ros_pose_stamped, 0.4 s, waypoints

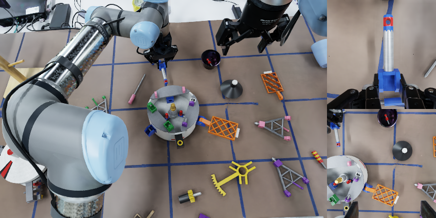R 525 -204 366, 5 2 -100, 3 -100 -2, 87. L 719 9 69, -9 -1 -100, -16 99 1, 30. Camera 171 -8 803, 42 2 -91, -4 -100 -4
right_pose: {position: {x: 0.5249, y: -0.2037, z: 0.3664}, orientation: {x: -0.999, y: -0.017, z: -0.027, w: 0.010}}
right_gripper: {position: 0.0873}
left_pose: {position: {x: 0.7188, y: 0.0088, z: 0.0688}, orientation: {x: 0.083, y: -0.996, z: 0.000, w: 0.046}}
left_gripper: {position: 0.0296}

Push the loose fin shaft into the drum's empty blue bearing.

left_pose: {position: {x: 0.6882, y: 0.0004, z: 0.0722}, orientation: {x: 0.075, y: -0.996, z: 0.005, w: 0.042}}
left_gripper: {position: 0.0000}
